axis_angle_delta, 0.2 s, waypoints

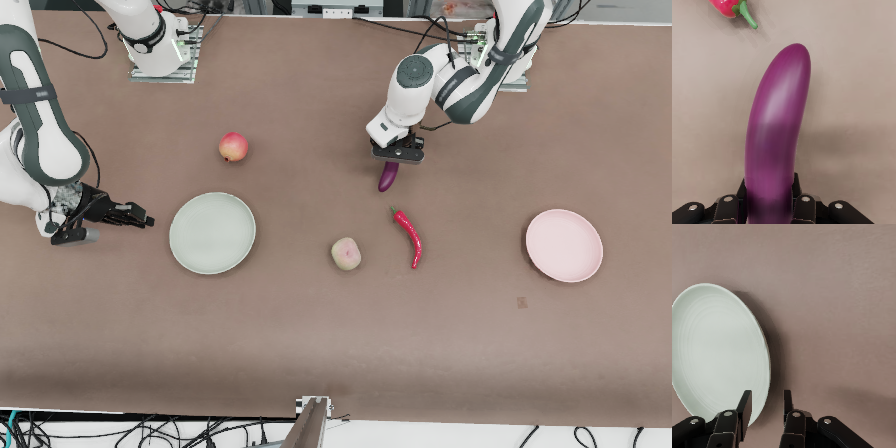R 559 -444 94, 0 49 -87, -1 -87 -49, 30. L 342 182 56, 0 1 -100, -13 -99 -1, 34. Camera 873 32 1037, -32 0 -95, -2 100 0

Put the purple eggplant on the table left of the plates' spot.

right position: 0.1 1.0 -1.1; rotation: -0.17 0.25 -0.95 0.1; gripper: 3.0
left position: 0.0 -0.1 -1.4; rotation: 0.40 0.91 -0.09 0.1; gripper: 0.0
